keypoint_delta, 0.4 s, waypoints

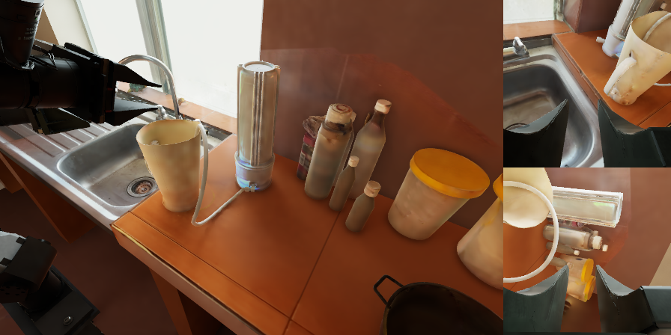R -152 161 358, 41 37 83, 25 -92 29, 31. L -395 311 533, 91 4 41, 41 -21 -89, 33. Camera 501, 3 64 77, 100 -4 0

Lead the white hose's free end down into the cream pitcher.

R498493499500500500500491502 L500500500502499496498501504
